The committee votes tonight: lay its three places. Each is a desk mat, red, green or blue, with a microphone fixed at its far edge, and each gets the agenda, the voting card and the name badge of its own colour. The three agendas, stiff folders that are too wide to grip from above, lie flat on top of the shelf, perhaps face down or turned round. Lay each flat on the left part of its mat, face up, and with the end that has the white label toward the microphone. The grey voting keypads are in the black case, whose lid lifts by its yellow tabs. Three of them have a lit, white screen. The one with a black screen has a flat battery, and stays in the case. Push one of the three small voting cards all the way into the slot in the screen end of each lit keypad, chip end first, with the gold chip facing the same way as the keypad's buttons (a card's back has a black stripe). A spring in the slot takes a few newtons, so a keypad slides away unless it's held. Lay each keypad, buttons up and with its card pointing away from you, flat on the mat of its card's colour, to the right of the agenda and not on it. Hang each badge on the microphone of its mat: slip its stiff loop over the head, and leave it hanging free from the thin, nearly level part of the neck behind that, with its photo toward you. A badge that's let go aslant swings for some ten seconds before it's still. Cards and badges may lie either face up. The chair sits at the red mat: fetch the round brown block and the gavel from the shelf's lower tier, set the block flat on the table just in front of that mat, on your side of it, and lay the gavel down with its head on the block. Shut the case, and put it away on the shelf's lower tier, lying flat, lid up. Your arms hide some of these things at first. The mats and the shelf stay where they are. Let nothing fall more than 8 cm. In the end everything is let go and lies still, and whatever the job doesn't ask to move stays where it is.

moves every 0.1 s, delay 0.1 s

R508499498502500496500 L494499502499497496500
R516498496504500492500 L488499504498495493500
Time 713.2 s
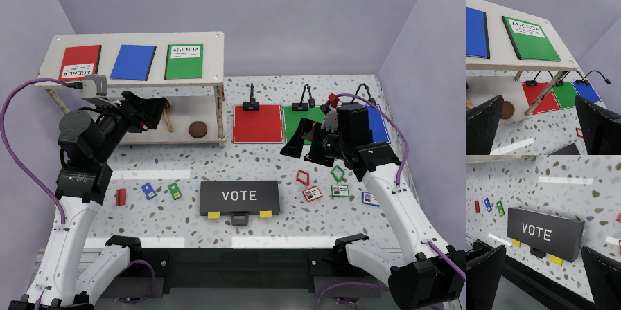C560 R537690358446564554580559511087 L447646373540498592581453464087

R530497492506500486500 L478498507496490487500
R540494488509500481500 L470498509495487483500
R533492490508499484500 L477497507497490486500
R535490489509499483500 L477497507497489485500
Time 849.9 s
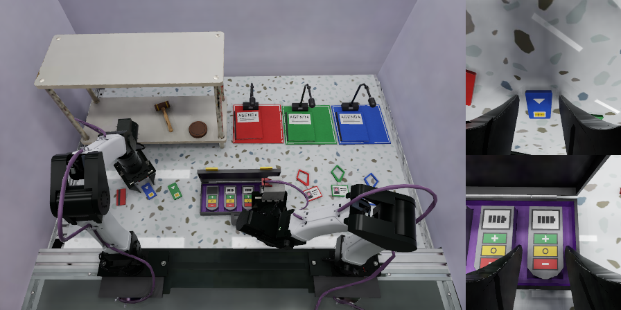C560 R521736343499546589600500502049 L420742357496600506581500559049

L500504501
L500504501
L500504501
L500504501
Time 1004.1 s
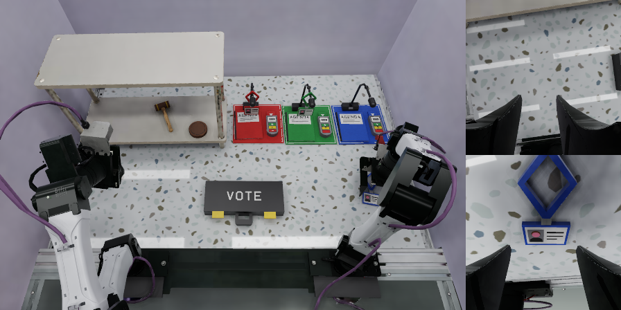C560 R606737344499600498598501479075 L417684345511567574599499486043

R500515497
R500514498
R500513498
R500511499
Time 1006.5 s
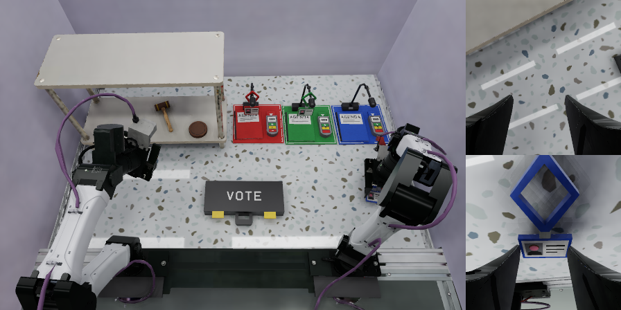C560 R607736344501600499598499479053 L432703362524570567591509459065

R494472514512499499490 L530514529505509500507
R495475513511499500490 L523511524504507500500
R494477517513499500490 L524510525504506498509
R493480521515499499490 L526508527505505497509
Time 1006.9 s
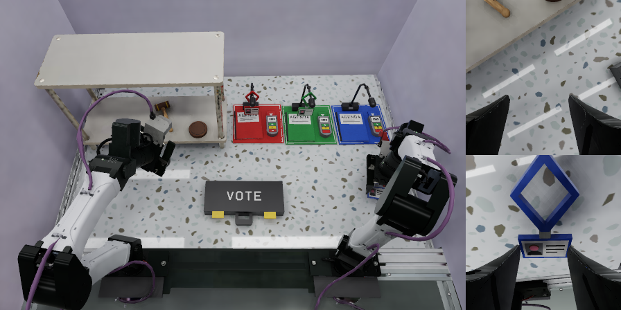C560 R607732346502600507598499479053 L440708369530570565586509450074

R492480525518498499490 L533508532505507495507
R492483522516498499490 L528506525505505496500
R492484523517498500490 L527502529506504494505
R492486525518498500490 L528497534508504492505
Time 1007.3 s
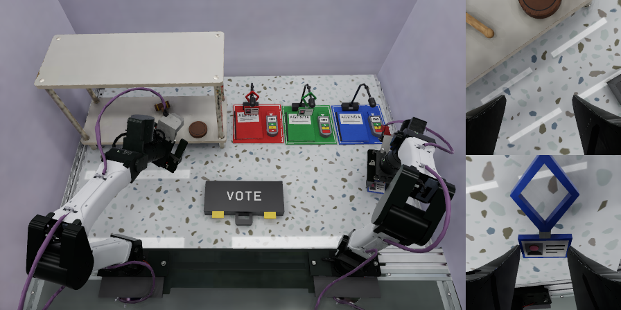C560 R607728350504598518598500481053 L447713375534569563584508446082

R491485528520498500490 L533499541508505491500
R492486525517498500490 L527496534507505492500
R493484528518498499490 L527487539510504490500
R493484529519498500490 L526482544512503489500
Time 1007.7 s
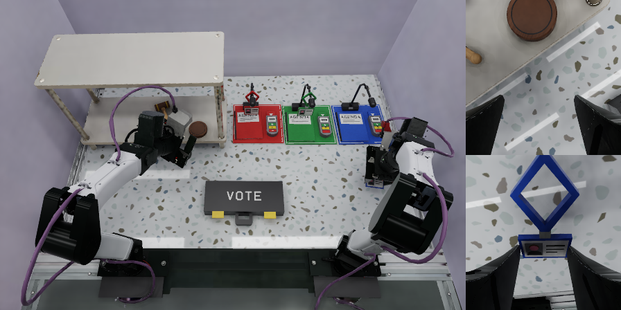C560 R606726354505595530598501483053 L453718383539568562582504443085

R492484531521498500490 L528483552512503488500
R493484527519498500490 L522486542510503490500
R494480533523497500490 L518485542510502490500
R495478538526496499490 L515483544511502489500
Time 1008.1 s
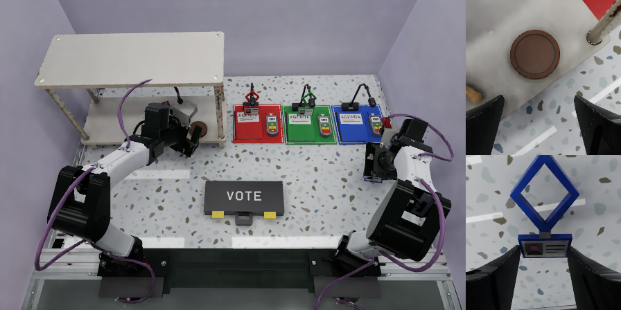C560 R605725358505591541599501484053 L459719393545561564581501442085

R495477544530495499490 L513482538510501490500
R497474548533495499490 L508484527508501493500
R499472550535494499490 L504483515507500495500
R501470551536494498490 L503482512506501496500
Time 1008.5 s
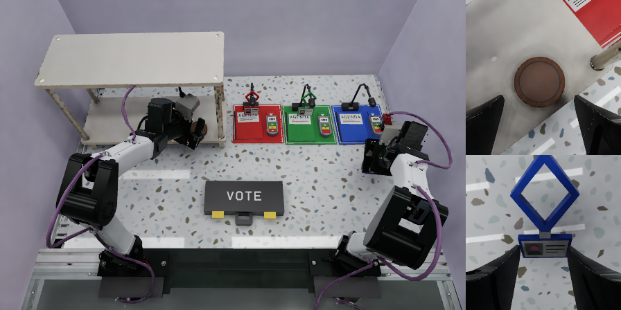C560 R605724366504580559599503488053 L462719400549556566581499441085

R504468550537493497490 L502484511506500497500
R506466549538493497490 L502485509505500497500
R508464546538493496490 L501486509504500498500
R507464544538493495490 L500490506503500498500
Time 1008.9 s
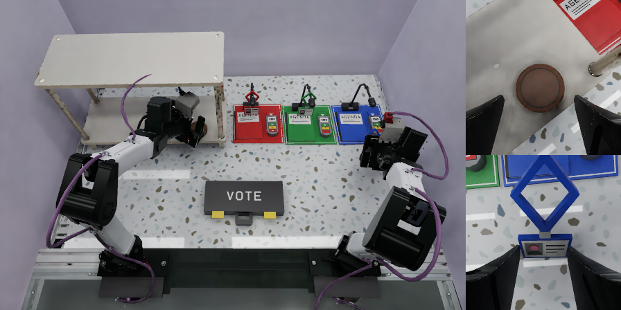C560 R606723375503563578600504493053 L463717402551553568581499441085

R505465540538493495490 L499494503
R502466535538493496490 L499499500
R500463532537494496490 L500501498
R497458532536494496490 L500502498
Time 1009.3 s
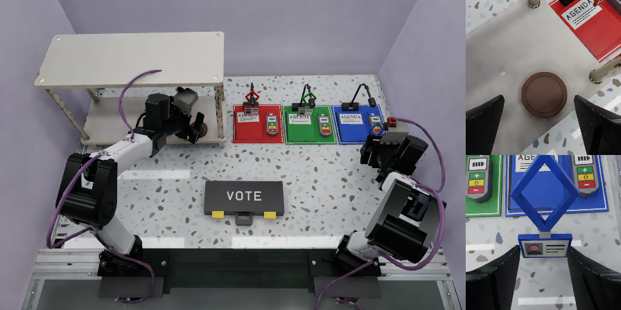C560 R607723382501542591600503497053 L463715403551551569581499441085

R496457535531495496490 L500502498
R497459534525496496490 L500502498
R497463531520496497490 L500502498
R494468528516496497490 L500501498
